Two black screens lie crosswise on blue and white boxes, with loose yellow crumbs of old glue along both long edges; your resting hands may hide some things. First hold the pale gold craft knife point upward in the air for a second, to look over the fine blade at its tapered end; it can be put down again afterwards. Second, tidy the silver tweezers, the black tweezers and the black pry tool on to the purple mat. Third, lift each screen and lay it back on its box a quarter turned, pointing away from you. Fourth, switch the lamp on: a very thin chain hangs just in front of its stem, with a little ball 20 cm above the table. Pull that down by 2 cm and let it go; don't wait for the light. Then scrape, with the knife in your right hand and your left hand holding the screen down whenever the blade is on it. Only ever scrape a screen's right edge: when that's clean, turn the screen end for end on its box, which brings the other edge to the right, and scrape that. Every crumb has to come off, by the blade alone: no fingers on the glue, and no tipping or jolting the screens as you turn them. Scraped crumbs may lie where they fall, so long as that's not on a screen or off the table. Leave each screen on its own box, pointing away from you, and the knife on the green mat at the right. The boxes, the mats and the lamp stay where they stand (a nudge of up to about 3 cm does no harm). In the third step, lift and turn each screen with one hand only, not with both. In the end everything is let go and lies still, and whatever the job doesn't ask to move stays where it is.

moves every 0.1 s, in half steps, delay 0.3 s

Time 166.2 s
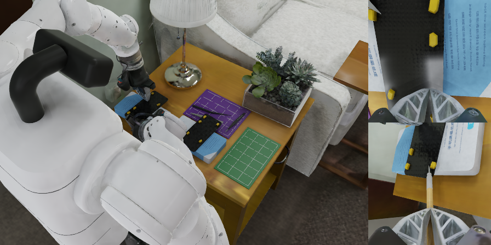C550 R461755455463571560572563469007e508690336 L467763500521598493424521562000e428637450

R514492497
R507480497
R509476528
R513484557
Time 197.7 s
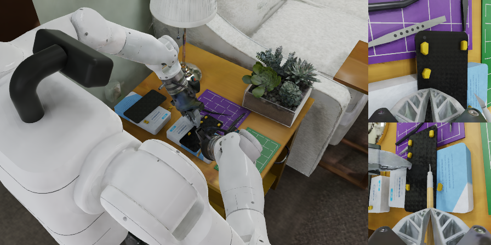C550 R517752439477575561564559451007e530681317 L513762467541588476568453443000e438646444

R519506565 L495502501
R516502556 L495504501
R505502531 L495504501
R499514509 L495502501
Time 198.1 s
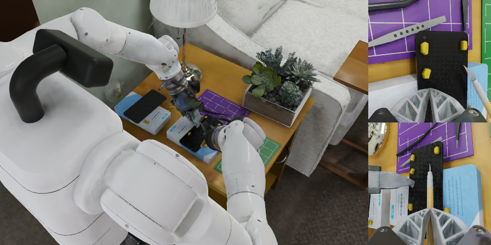C550 R521753450477575561564559451007e530681327 L513762467541588476568453443000e438646444

R505514499 L495504501
R512506495 L495504501
R525502489 L495502501
R536502482 L495502501
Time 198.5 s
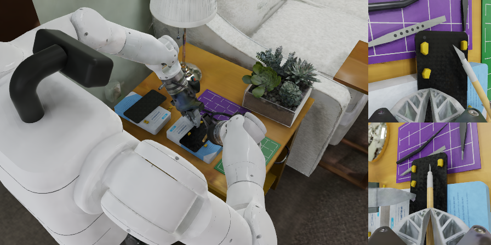C550 R521754454477575562564560452007e530681332 L513762467541588476568453443000e438646444

R543502482 L495504501e511494497
R541504482e525484489 L495504501e511494497
R527494490e521484492 L493504503
R516482496 L495502501
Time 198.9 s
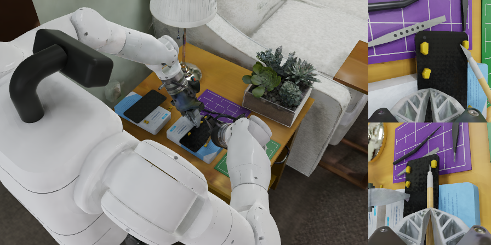C550 R525754452476575562564560452007e532680330 L513762467542588476568452444000e438646444

R482472487 L495502501
R457470474 L495502501
R457484470 L495502501
R460490469 L495504501
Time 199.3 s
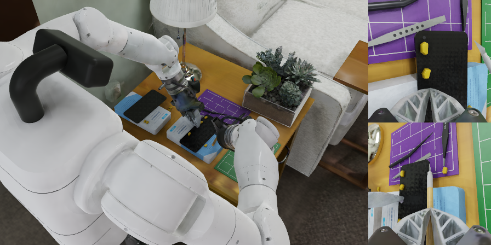C550 R528752450477575562564560452007e535678328 L513762467541588476568453443000e439645444

R462486470 L495504501
R459486471 L495502501
R469492477 L495502501
R478490482 L495498501
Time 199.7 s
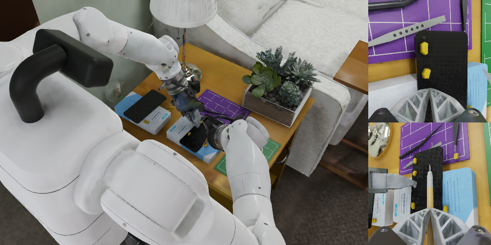C550 R518747444477575562564560452007e533679321 L513762467541588476568453443000e439645444

R485486486 L495494501
R489486491 L495492504
R492490493 L501488505
R494492494 L503488507
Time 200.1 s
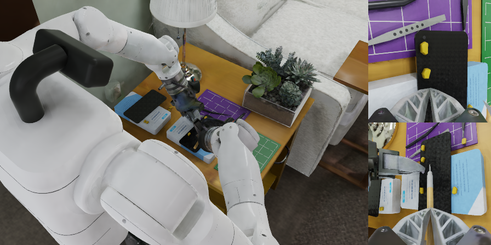C550 R513745441477575562564560452007e532680317 L513762467541588476568453443000e439645444

R496494495 L504488505
R496494495 L503488507
R496494495 L505488508
R496494495 L505488508
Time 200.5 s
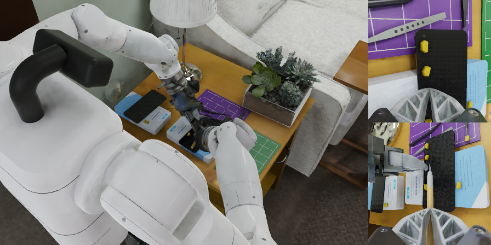C550 R511742439477575562564560452007e532680315 L512762466540588476568454443000e439643445

R498496496 L504490505
L504492505e507490500
L504494505e510492499
L503494507
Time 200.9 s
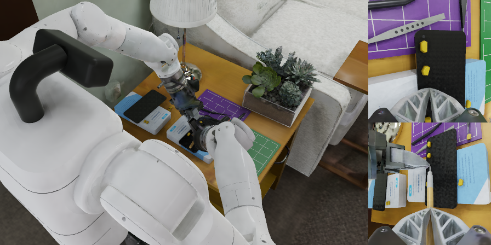C550 R510741438477575562564560452007e532680314 L512760467540588476568454443000e438642445

L504494505
L502496504
L501498503
hold
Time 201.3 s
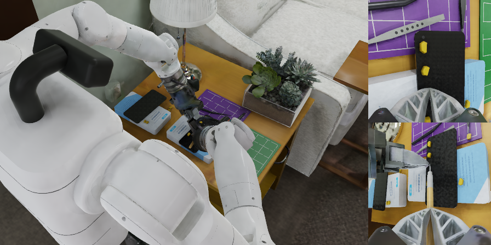C550 R510741438477575562564560452007e532680314 L512760467540588476568454443000e439642445

hold
hold
hold
R510498480 L502494497507500511540
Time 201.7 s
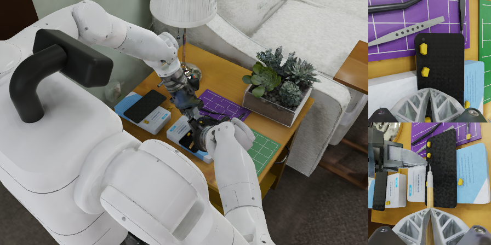C550 R510741438477575562564560452007e532679314 L512760467540588476568454443000e439641445

R519494460 L504490493513500524540
R529498440 L516484484515502525540
R529500436 L517486482513502522540
R526504445 L515490483510502515540
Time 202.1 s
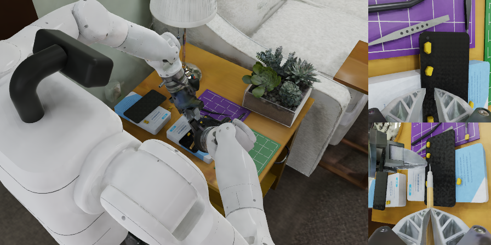C550 R512740435477575563564560452007e533678310 L512760467532593481572463442031e441639445

R519504456 L510494487508502514529
R515502463 L509496489507502511513
R512502468 L508496491506500510500e509506493
R511500474 L505498496505500508500e502510497
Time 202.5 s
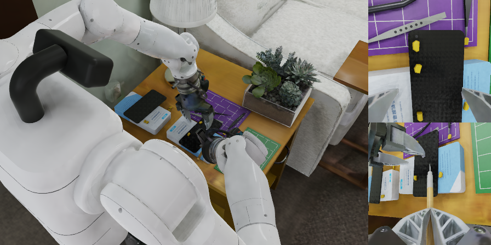C550 R516739426477575562564560452007e536674302 L514758465521597488576476439080e447634443

R508500479 L506502490501500505500
R507500484 L500502496503500507500
R505502487 L503500495
R503500490 L502500497502500504500
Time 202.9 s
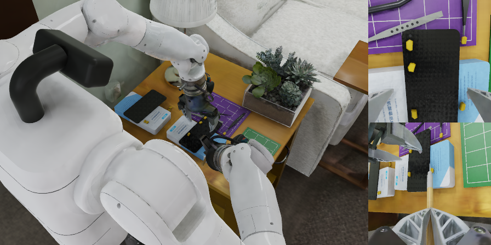C550 R519739420477575562564560452007e537670297 L515757463514599492577484438088e449635442

R501500494
L504502498506500510500e508520491
L504504498510500518500e522530478
L512508484507500516500
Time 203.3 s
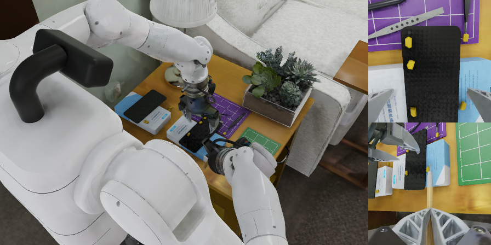C550 R520739418477575562564559451007e538668295 L516757462511599494577488438088e452636440

L505506487504500509500
L500504496
hold
hold
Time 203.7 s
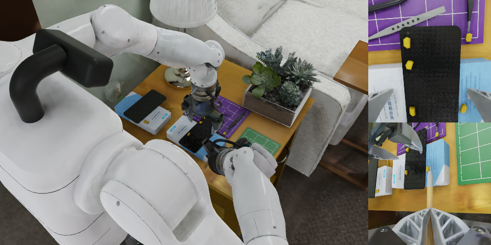C550 R520739418477575562564560452007e538668295 L516758462500600500578500437088e455639437

L498508499
L498514496
L498512496
L498512499
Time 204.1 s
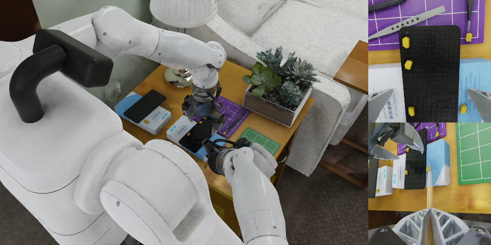C550 R520739418477575562564560452007e538668295 L516758462500600500578500438088e456640436

L497514501e490522501
L496512500e487522502
L498514492
L498514496
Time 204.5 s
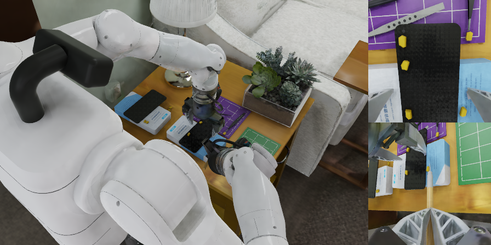C550 R520739418477575562564560452007e538668295 L516760462500600501577501437088e456642435

L498512496
L498508496
L497506501
L497504501
